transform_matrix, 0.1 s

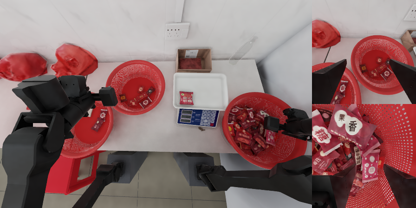R 214 -588 86, -6 -13 -99, -33 -93 14, 55. L 350 232 297, 77 1 -64, 2 -100 1, 86. Camera 183 -12 660, 28 5 -96, 2 -100 -5
right matrix: 0.942 -0.329 -0.062 0.214 -0.335 -0.934 -0.128 -0.588 -0.016 0.141 -0.990 0.086; gripper: 0.055
left matrix: 0.640 0.024 0.768 0.350 0.026 -1.000 0.009 0.232 0.768 0.014 -0.640 0.297; gripper: 0.086

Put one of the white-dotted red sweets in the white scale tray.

right matrix: 0.943 -0.327 -0.066 0.206 -0.333 -0.934 -0.131 -0.593 -0.019 0.146 -0.989 0.083
